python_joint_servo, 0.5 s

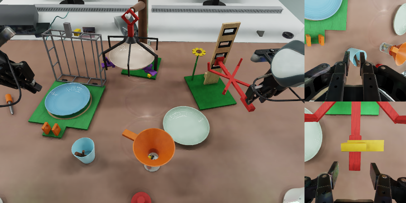R joints -8 -45 34 -167 34 134 -14, 321 -397 197, 14 7 -99, 23 -97 -3, 50. L joints -8 -39 -2 -161 -41 123 17, 319 361 260, 1 -54 -84, -4 -84 54, 17. Camera -134 6 728, 65 -4 -76, -2 -100 3
right.servo_j([-0.147, -0.780, 0.594, -2.919, 0.593, 2.338, -0.243])
right.gripper.move(0.050)
left.servo_j([-0.139, -0.677, -0.027, -2.814, -0.712, 2.143, 0.291])
left.gripper.move(0.017)

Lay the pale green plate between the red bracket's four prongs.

right.servo_j([-0.152, -0.817, 0.596, -2.916, 0.584, 2.316, -0.237])
left.servo_j([-0.190, -0.825, -0.257, -2.789, -0.670, 2.080, -0.044])
left.gripper.move(0.016)
